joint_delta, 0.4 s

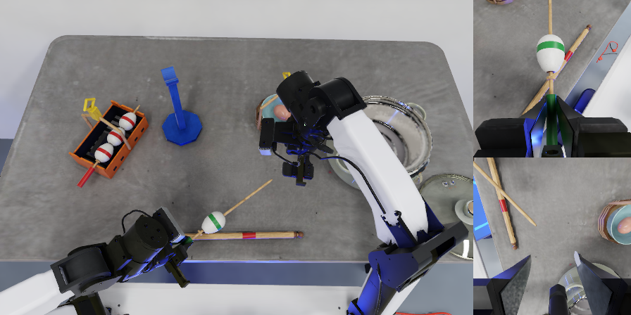R joints 29 105 116 -92 -1 -54, 315 -133 215, 8 6 -99, 99 -13 7, 57. L joints -57 50 39 -39 -4 -2, 151 96 132, 37 -50 -78, -80 -60 0, 12. Camera -6 -1 852, 45 -1 -89, 1 -100 2

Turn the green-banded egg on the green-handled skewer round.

R537487482511488724501 L500500500500500500488
